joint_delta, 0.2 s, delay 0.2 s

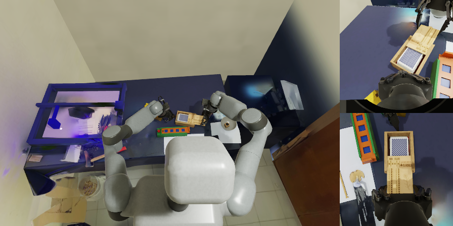R joints 30 61 -105 56 58 -18 -48, 606 -207 46, 4 21 -98, 98 -19 0, 83. L joints -4 -71 59 -52 -40 27 31, 643 -16 35, 28 -50 -82, -92 -39 -8, 0. Camera -87 24 1347, 50 0 -86, -1 -100 -1

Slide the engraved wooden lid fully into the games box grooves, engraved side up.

R493530511489511483504487 L499498503502498498500500
